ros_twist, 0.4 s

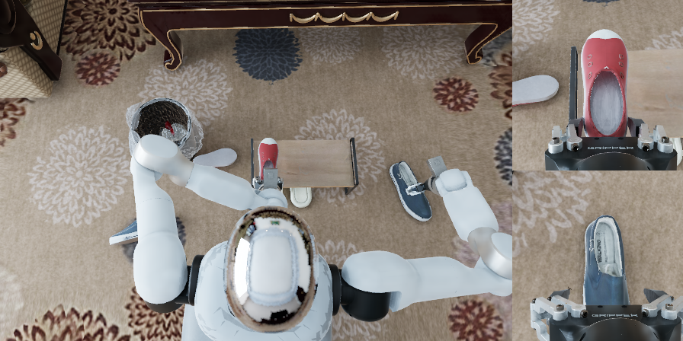R 380 -615 143, 21 -7 -98, 33 -94 14, 100. L 376 -23 235, 52 0 -86, -1 -100 0, 61. Camera -4 26 1546, 30 0 -96, 2 -100 1

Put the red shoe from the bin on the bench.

right_twist: {linear: {x: 0.000, y: 0.001, z: 0.000}, angular: {x: 0.00, y: 0.00, z: 0.00}}
right_gripper: {position: 0.101}
left_twist: {linear: {x: 0.058, y: 0.000, z: -0.072}, angular: {x: -0.03, y: -0.07, z: 0.08}}
left_gripper: {position: 0.020}
